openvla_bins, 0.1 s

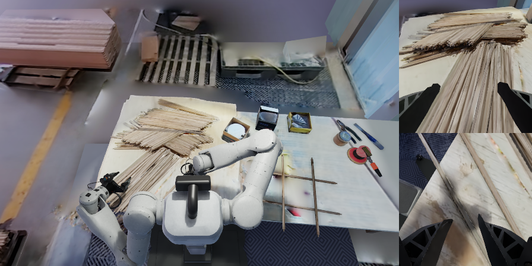R -55 294 1297, -31 60 73, -39 -78 48, 41. L -421 236 1267, 33 -34 88, 92 32 -22, 82. Camera 1361, -1 -51 -86

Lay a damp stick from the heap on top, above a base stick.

105 132 127 128 118 107 129 128 128 128 128 128 128 255
